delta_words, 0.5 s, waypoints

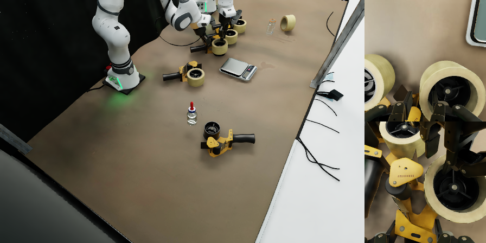R 119 806 1269, 39 91 17, 40 0 -92, 59. L 224 774 1275, 0 100 0, -46 0 -89, 35. Camera 867, -5 80 60, 100 6 0

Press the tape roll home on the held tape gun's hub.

R right 0 tipaway 0 close 40 L left 20 up 5 near 35 tipaway 4 tipleft 8 open 43
